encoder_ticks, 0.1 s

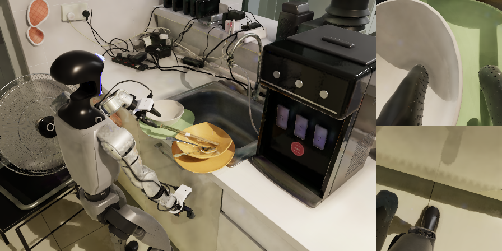R joints -17 -9 -6 79 -6 -4 4, 249 -186 -275, 56 -2 -83, 7 -99 7, 77. L joints -34 19 -34 -37 38 75 -67, 309 15 69, 57 -53 -63, -82 -34 -45, 39. Camera -443 -793 784, 63 54 -56, 65 -76 0
1852,1951,1979,2947,1981,2006,2092,77,1658,2270,1663,1629,2479,2897,1290,39

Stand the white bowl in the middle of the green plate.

1852,1951,1979,2947,1981,2006,2092,77,1709,2303,1743,1509,2461,2872,1264,40
